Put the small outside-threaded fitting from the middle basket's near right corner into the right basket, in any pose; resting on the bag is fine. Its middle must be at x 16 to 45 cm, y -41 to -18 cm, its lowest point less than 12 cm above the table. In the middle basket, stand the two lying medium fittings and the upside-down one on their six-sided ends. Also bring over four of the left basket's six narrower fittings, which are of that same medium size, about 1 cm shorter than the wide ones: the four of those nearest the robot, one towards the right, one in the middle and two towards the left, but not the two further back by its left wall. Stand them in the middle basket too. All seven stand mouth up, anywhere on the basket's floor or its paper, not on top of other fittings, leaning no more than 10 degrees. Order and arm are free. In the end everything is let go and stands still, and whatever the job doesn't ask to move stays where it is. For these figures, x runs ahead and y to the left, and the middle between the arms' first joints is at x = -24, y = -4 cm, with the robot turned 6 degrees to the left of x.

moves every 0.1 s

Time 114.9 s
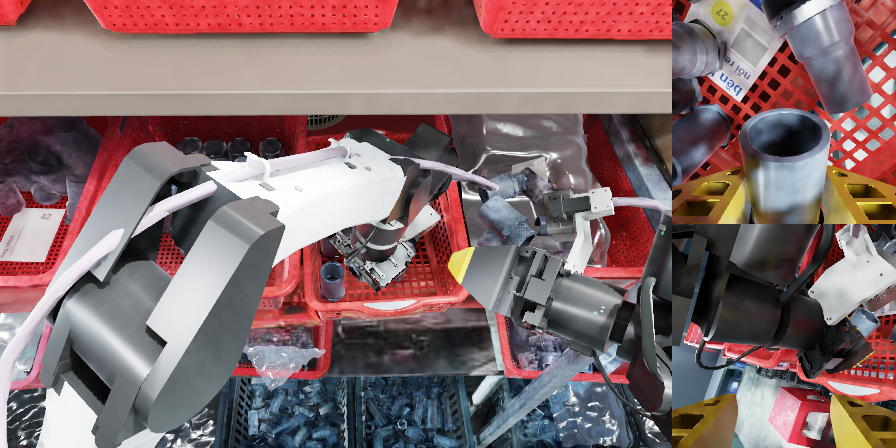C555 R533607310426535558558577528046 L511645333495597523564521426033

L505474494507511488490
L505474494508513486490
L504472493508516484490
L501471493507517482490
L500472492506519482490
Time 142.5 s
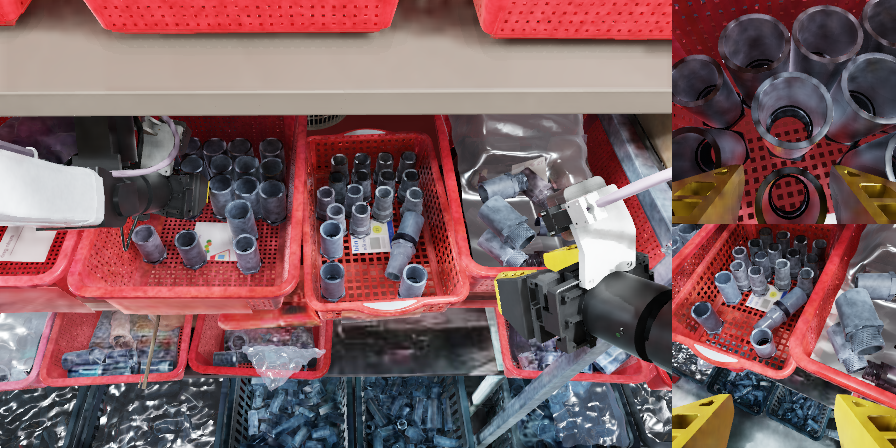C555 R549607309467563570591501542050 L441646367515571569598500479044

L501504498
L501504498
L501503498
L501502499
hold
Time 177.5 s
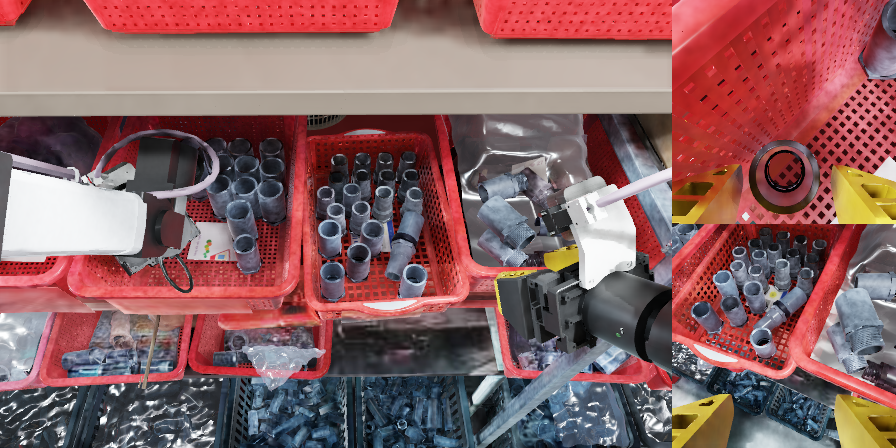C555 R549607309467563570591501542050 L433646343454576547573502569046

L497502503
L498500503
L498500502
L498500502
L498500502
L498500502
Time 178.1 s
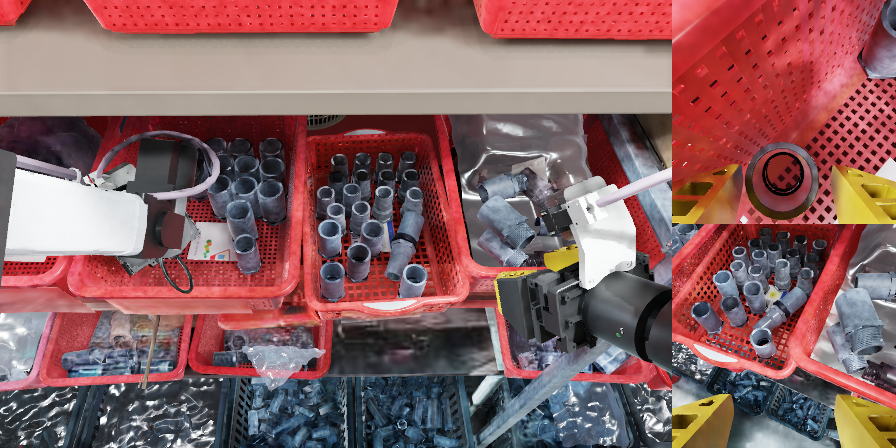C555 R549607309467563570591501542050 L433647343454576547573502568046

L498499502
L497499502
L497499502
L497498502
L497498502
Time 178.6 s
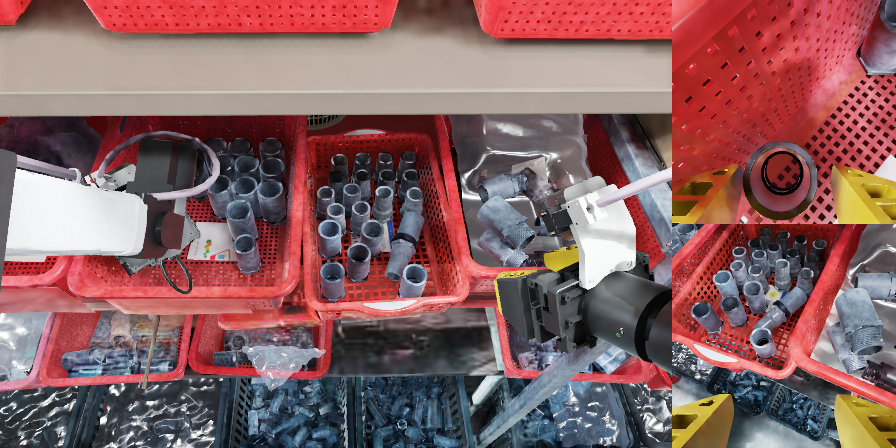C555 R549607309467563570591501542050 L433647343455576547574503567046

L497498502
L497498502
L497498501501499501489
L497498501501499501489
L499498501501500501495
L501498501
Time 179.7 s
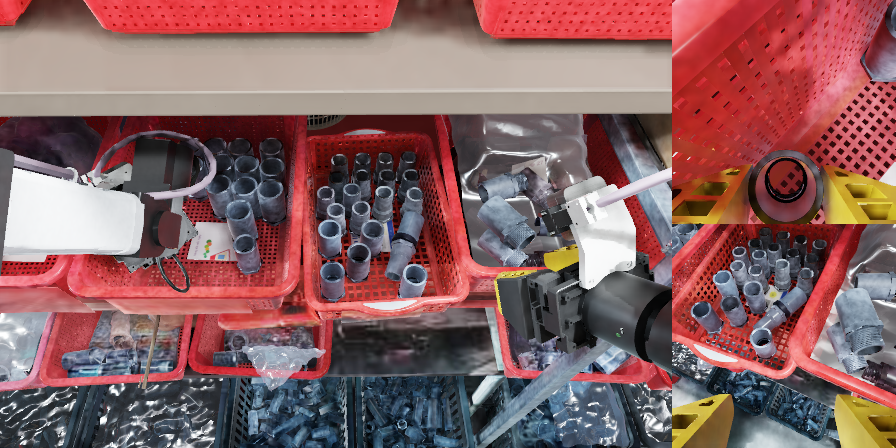C555 R549607309467563570591501542050 L432647344454576547574503568034

L502499500500500500467
L502499500500500500467
L502499500
hold
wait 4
L501489500
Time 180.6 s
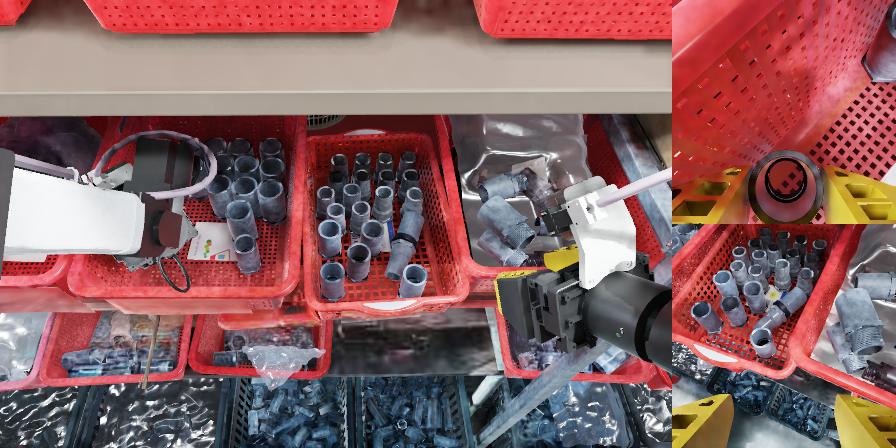C555 R549607309467563570591501542050 L432647343454576546573504568034

L501478501
L501478502
L502479505505501499490
L502483506505501499490
L503487504504501499490
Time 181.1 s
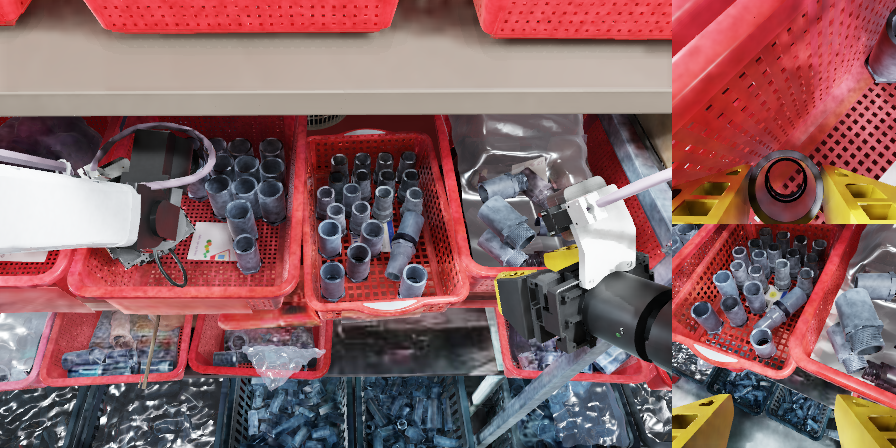C555 R549607309467563570591501542050 L431644342453576544573506568034

L503488504504501498490
L503488504504501498490
L503490504503501498490
L503496502
L503500501
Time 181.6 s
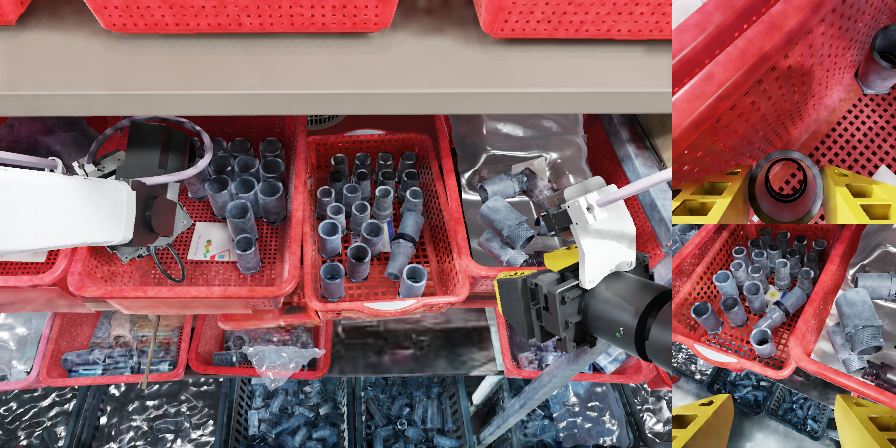C555 R549607309467563570591501542050 L431641343453575547573504568034

L502501501
L502501500
L502501500
hold
hold
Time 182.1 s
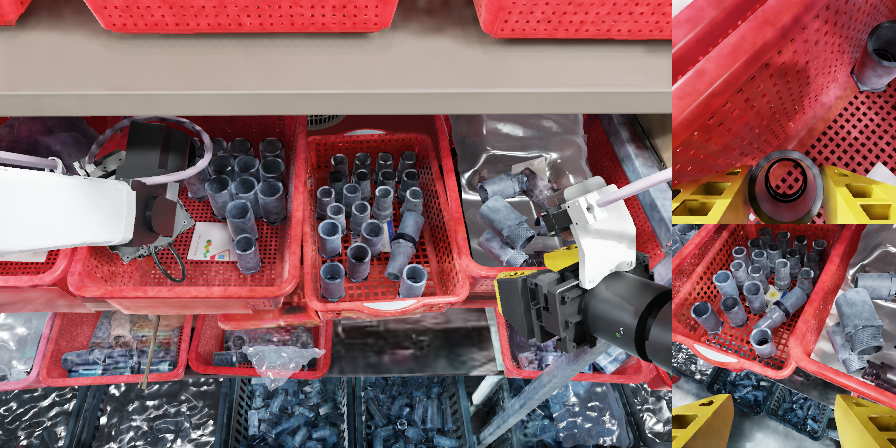C555 R549607309467563570591501542050 L432642344454575547574503568034

hold
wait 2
L500487504502500500490
L501473509504500500490
L509469503505505501490
L517470497506509503490
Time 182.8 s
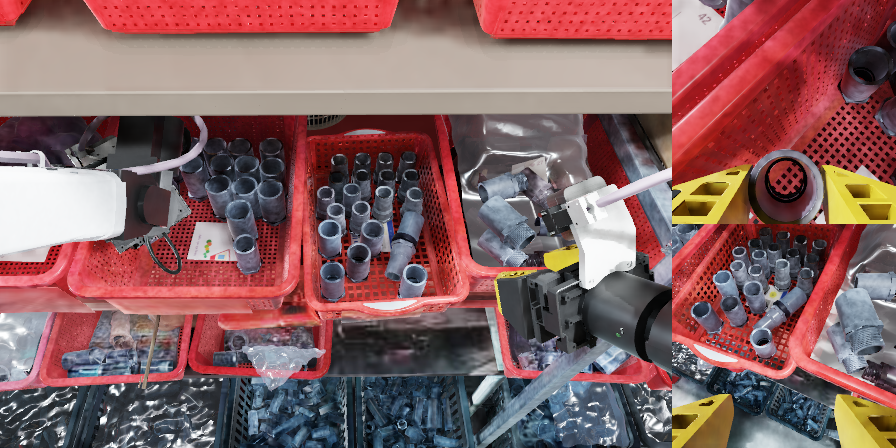C555 R549607309467563570591501542050 L433634345455573552575499566034

L529474490506515504490
L540481484505520506490
L543486485505522507490
L542487486505522507490
L541490486505523507490
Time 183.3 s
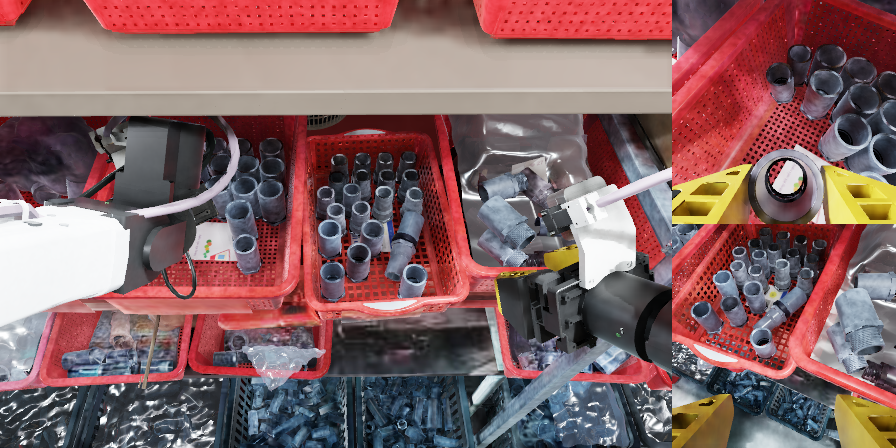C555 R549607309467563570591501542050 L448621343467560573589494545034

L541491486504523507490
L542493486503523508490
L544494487503524508490
L545496488503524508490
L545498488503525508490
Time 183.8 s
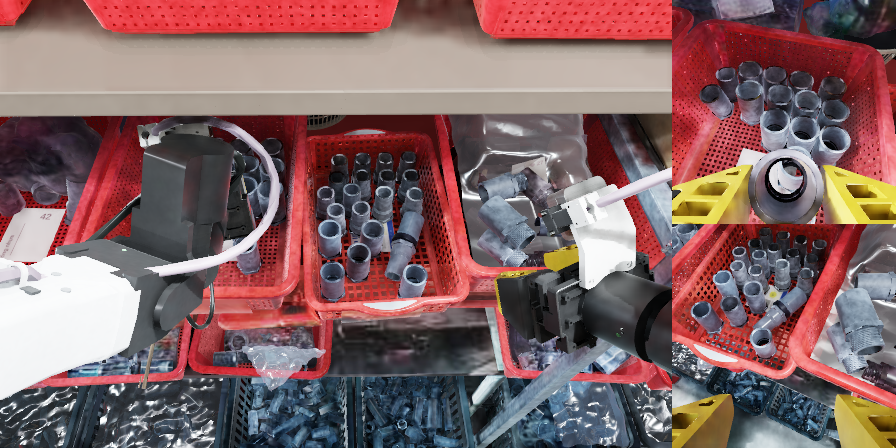C555 R549607309467563570591501542050 L465613340488548587599496516034

L546501489502525508490
L547504488501526508490
L550502492501526507490
L552500495502527506490
L553503496501527506490
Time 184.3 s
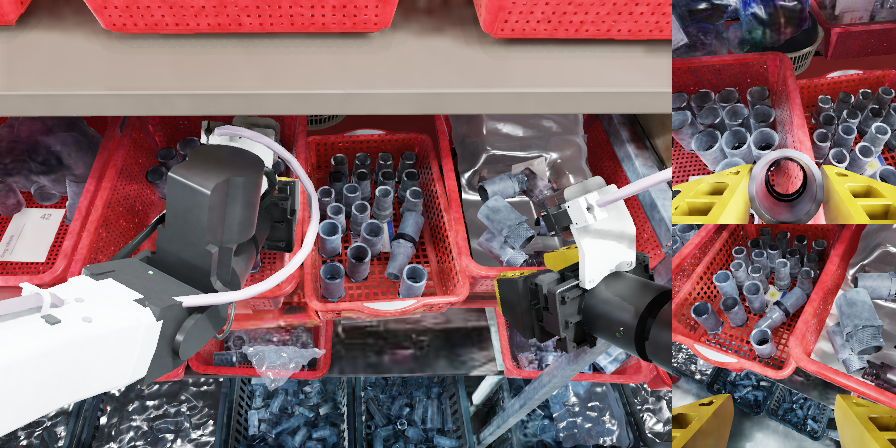C555 R549607309467563570591501542050 L482609338512542590599502485034

L554508496499528507490
L556514497498528508490
L557516497497528508490
L556519497496528508490
L554521497495528508490
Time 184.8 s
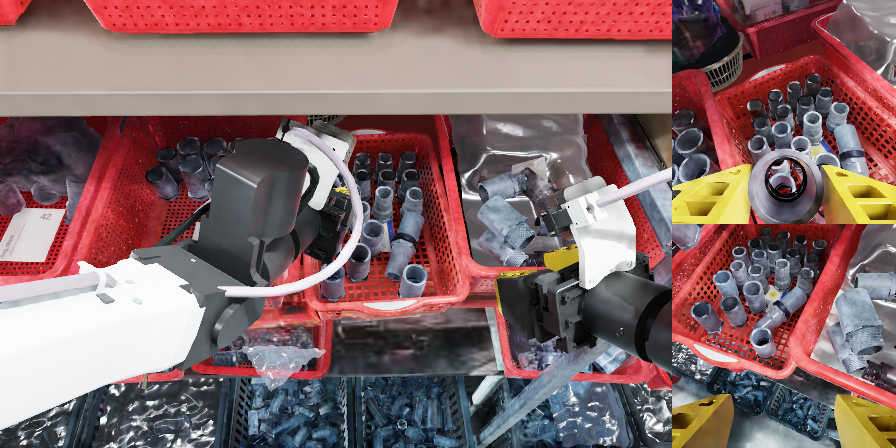C555 R549607309467563570591501542050 L500611338536545582589510455034

L552523496493527508490
L551525496491527509490
L550522496491527509490
L549520497491527508490
L547518497490526508490
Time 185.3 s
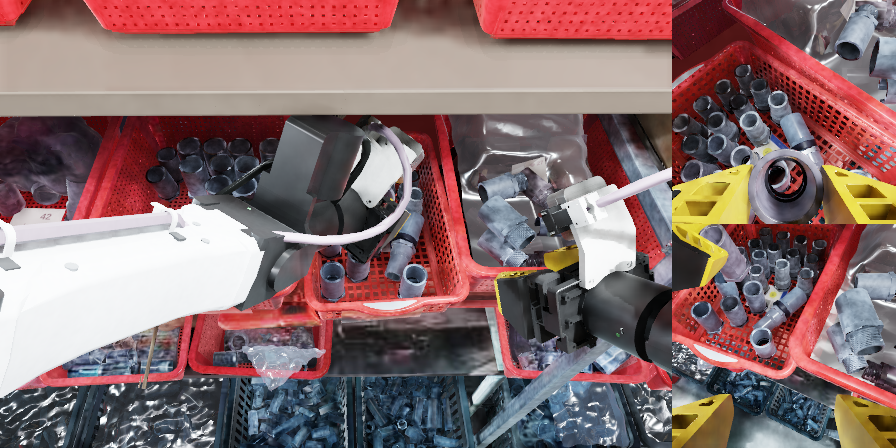C555 R549607309467563570591501542050 L516617339552559561570512429034

L546518497489526509490
L545520497489525508490
L545518498491525507490
L535520498494520504490
L525525496495514503490
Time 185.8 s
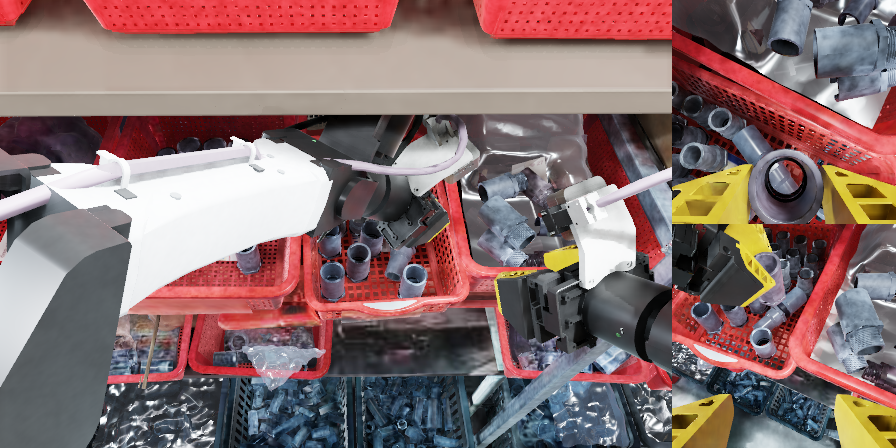C555 R549607309467563570591501542050 L529621340558572539549508413034

L513527492495509502490
L506530488494506503490
L504527489494505502490
L504525490494504502490
L504525490494503502490
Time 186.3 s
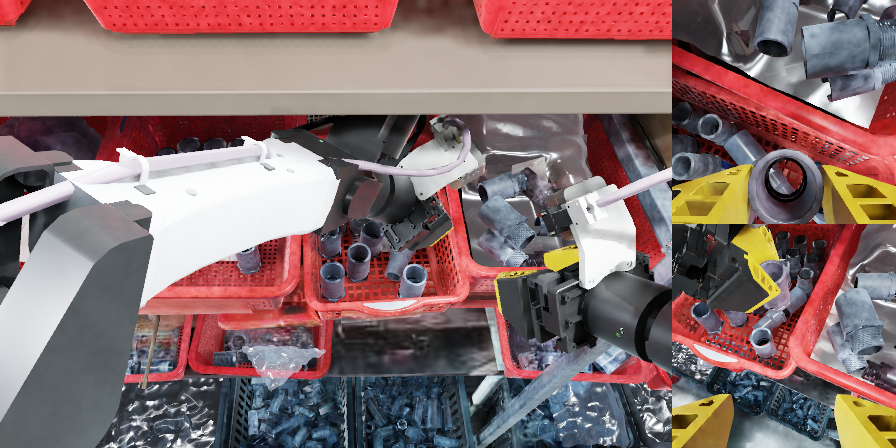C555 R549607309467563570591501542050 L530623339559572537545508411034

L503525490494503502490
L503525490494503502490
L503525490494503502490
L503522491495502502490
L501515493496502502490
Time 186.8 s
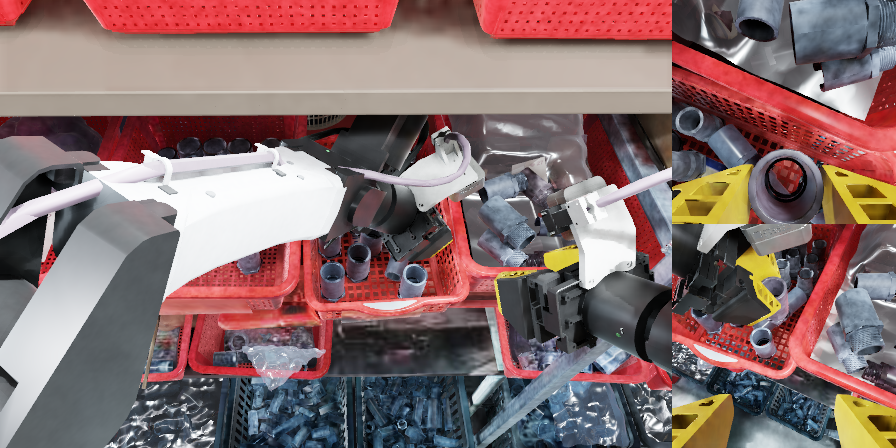C555 R549607309467563570591501542050 L531628338558574532543505410034

L500506496
L499502499
hold
hold
hold
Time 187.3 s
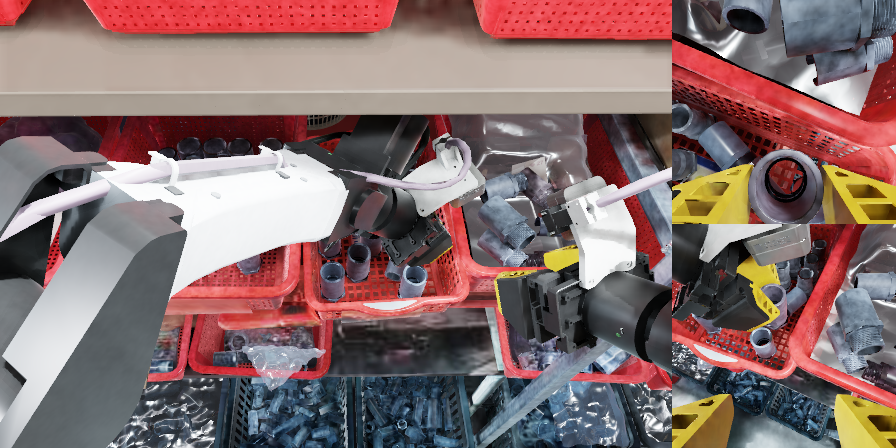C555 R549607309467563570591501542050 L531629337558575531542504409034

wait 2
L500498502
L500498502
L500498502
L501498502
L501498502
L506489508502499498490
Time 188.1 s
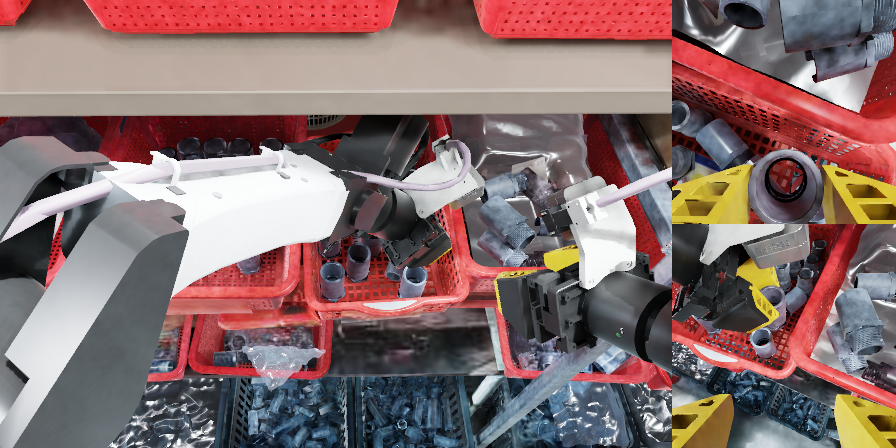C555 R549607309467563570591501542050 L531630336558576530542504409034

L511481515504499497490
L513483515503499498490
L511490512500499500490
L509501507
L509506506498499502490
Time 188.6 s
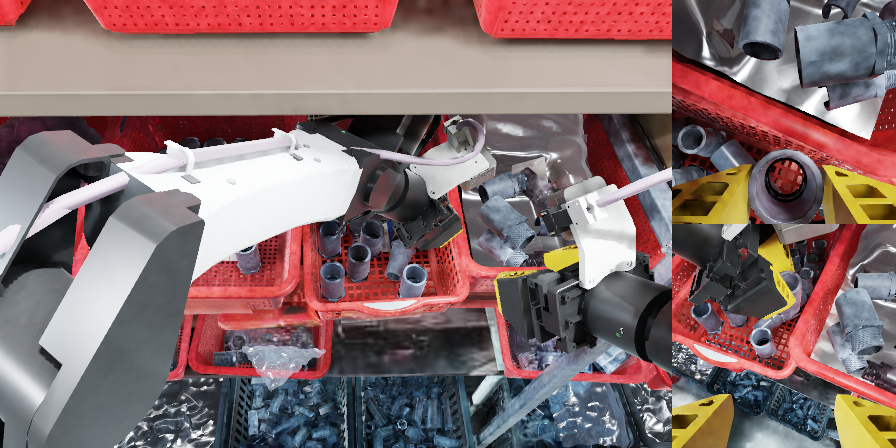C555 R549607309467563570591501542050 L534627341558576530542504409034

L503518498496499503490
L498527492496499503490
L497525492497499503490
L497524492497499502490
L498520494498499502490
